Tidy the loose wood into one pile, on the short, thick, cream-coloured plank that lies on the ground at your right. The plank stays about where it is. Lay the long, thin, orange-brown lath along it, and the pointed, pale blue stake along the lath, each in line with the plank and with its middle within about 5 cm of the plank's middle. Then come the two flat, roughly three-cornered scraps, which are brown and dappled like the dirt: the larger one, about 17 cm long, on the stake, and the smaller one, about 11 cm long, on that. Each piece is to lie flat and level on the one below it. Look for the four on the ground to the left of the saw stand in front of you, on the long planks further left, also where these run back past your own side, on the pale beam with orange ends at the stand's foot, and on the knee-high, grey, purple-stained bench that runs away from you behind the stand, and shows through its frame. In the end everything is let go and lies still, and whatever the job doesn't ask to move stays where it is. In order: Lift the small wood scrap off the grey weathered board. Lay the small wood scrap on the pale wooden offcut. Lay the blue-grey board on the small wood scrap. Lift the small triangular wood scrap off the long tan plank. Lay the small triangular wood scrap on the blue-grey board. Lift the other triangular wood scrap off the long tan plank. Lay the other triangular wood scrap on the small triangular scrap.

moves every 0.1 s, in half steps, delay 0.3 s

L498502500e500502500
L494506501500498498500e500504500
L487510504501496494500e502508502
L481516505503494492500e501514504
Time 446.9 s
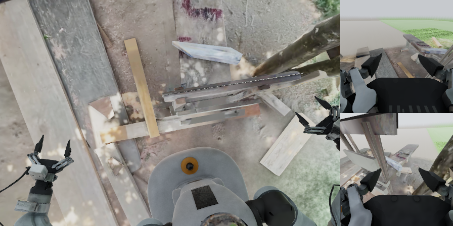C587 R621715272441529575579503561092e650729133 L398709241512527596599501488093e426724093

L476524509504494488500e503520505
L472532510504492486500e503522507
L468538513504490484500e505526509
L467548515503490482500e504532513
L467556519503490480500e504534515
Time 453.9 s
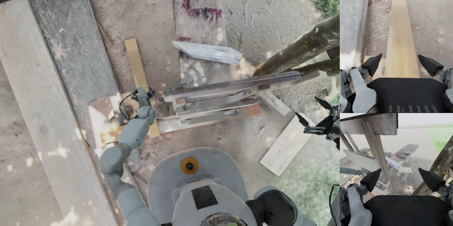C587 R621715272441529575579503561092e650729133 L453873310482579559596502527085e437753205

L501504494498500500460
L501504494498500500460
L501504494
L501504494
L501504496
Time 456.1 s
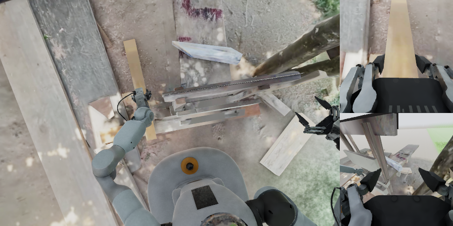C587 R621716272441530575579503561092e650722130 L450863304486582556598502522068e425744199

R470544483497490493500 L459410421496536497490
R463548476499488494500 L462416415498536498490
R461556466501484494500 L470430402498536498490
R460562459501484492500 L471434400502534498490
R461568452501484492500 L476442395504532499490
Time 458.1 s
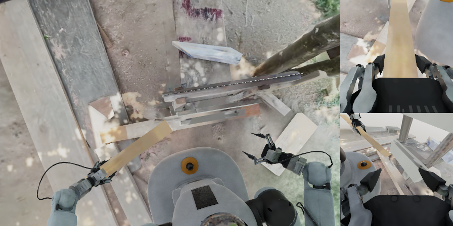C587 R581775230419546535530482593092e638719117 L426812194549580533554501416068e407689111

R413542487491472491500 L633490543506520487490
R412540491490472488500 L633492541506518487490
R410536494490472488500 L633492543506516487490
R411532497492472489500 L633494541504514486490
R415528497492474489500 L633494543504512488490
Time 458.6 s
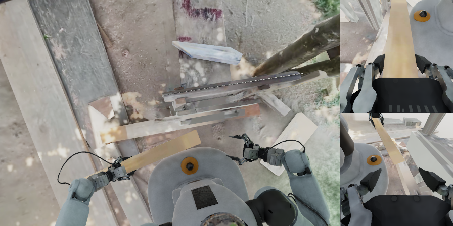C587 R561788225419557511505488599092e651724135 L459809203565571525535501406068e403693121

R421526498492476487500 L633496541503512490490
R431522500494480487500 L630496538503510492490
R437518501496484489500 L624498535503508494490
R448514498497488491500 L609498531503508496490
R456510497499490494500 L595496525503506496490
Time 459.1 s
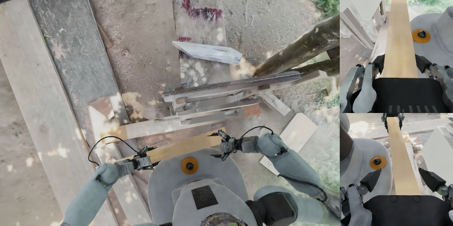C587 R541796225426566490484498599092e662735169 L491810214572566521527500404068e397703141

R464506497501494496500 L574496521
R470504497 L560496515
R479504495498498498500 L542496515
R483502495 L533492511502502500490
R490500498 L517492509
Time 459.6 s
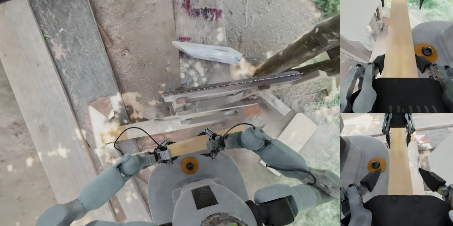C587 R531799224431570484477499597092e658744185 L512812219573565519525500403068e396712158

L511488506
L505490507
L505490507
L505490507
L505492505
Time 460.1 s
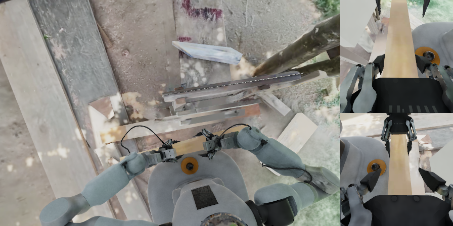C587 R529799224431571483477500597092e656747187 L516812220573566518525499403068e397715163

L504496503
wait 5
R490508498501500496500
R482516499503500494500
R473522494503498494500
R471532493501498494500
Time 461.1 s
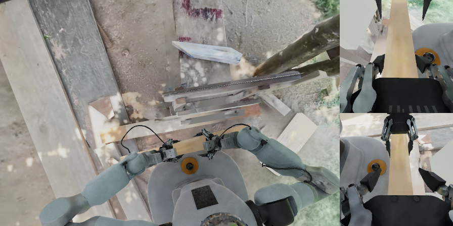C587 R528800224433572484477501597092e655748188 L516811221573565518524500403068e397715163

R477530494
R484528498
R492522501
R496518501
R500510502500500498460
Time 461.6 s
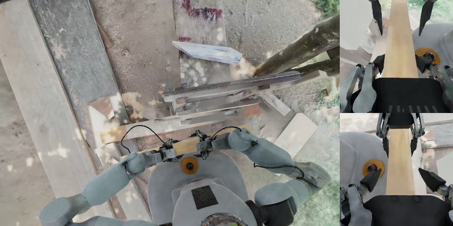C587 R522807223435575484476500597092e650754191 L516811221573565518524500403068e397715163

R500504500500500498460
R500500500500500500460
R500500500500500500460
R500500500500500500460
R500500500500500500460
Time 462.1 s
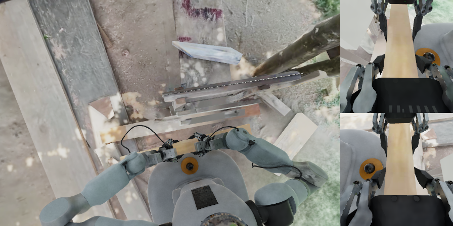C587 R522809223436575484476500597070e649755191 L516811221573565518524500403068e397715163

hold
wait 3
L500500500500500500524
L500498500500500500524
L498496500500500500521
L496498499500500500509
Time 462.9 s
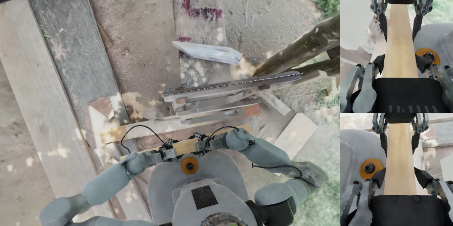C587 R522809223436575484476500597070e649755191 L516811221573565519524500403069e397714163

R510500502 L490488497
R519500505 L486478496
R538500506500504500490 L478466497498498498500
R552502504 L472458498496496497500
R577504502498508498490 L461452504494492499500
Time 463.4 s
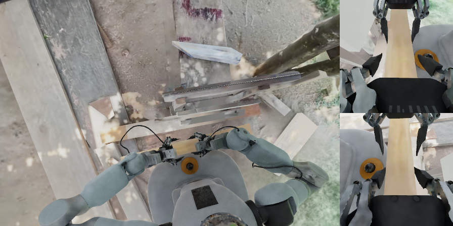C587 R524809223436575484476500597070e652752189 L516807221574565519524501403091e397712160

R595506500498514498490 L454448509492490501500
R616508495499516496490 L436464525488480502500
R627510489497518495490 L424478537483472505500
R631512490497520495490 L415506542483468507500
R634514486497520495490 L416522548485468508500
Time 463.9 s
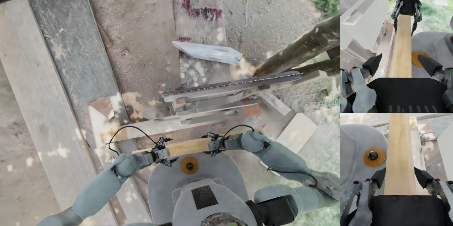C587 R544810223435575489485502599070e661736177 L505795223573565521533494406091e396705149

R636514484497522495490 L414540546485468508500
R636514484497524495490 L416544548489470508500
R634516484497526495490 L415552542489472508500
R632514482497526495490 L419556538489474506500
R633514478496526497490 L420558536491474507500
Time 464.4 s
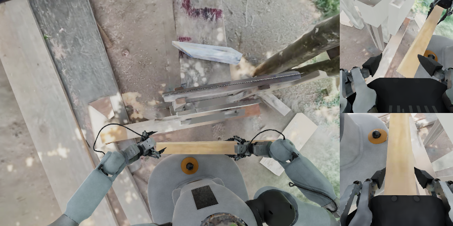C587 R576812220435576499502504600070e663715151 L485799235562572531558485420091e396703144

R633516478496526497490 L420560534493472507500
R635518474495528495490 L420562530493472507500
R634518470497530495490 L421564528491474507500
R631520463498532498490 L421564528493476507500
R628524457496532497490 L419564526493474507500
